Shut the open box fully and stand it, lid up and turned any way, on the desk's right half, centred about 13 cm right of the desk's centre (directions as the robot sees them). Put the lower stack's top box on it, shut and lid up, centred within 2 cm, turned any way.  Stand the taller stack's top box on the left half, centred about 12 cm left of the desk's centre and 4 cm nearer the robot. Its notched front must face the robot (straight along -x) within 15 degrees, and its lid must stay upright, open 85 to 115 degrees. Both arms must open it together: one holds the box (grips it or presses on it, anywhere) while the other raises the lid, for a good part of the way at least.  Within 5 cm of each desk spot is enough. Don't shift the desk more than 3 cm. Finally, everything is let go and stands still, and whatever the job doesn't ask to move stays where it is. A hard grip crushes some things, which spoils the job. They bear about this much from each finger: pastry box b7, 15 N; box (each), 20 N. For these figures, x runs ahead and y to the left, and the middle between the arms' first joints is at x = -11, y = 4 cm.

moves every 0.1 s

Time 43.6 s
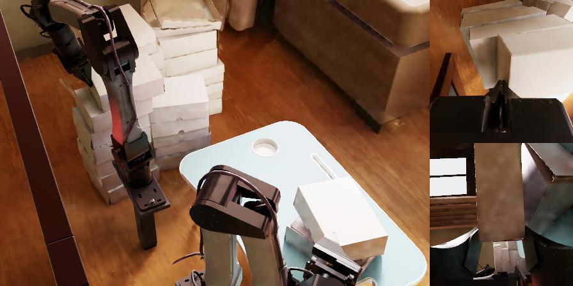C544 R562741424558511581494599490060 L413731552516596525585474545000

R503504491501499502500 L505496498
R502504494 L504497497
R500504497502498502500 L503497497
R499504499502498502500 L502497496
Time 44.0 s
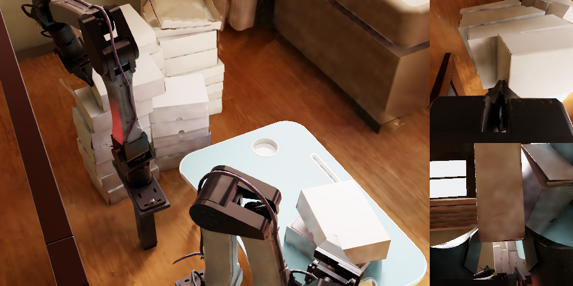C544 R563741422559512580493599490060 L414731552516596525585474545000

R499503499502498502500 L502497496
R499502499 L502497497
R499502500502498501500 L501499498
L500500498
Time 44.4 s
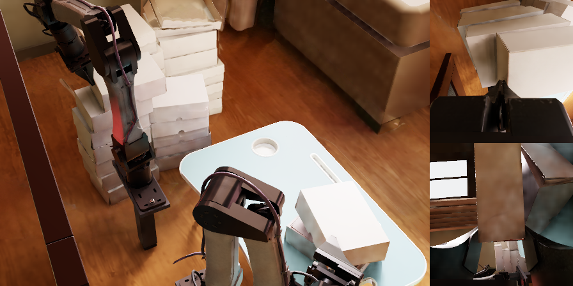C544 R563742422558512580491599492060 L415730552514596526586475545000

L499501498
R501497499 L499501498
R502497499
R502498499
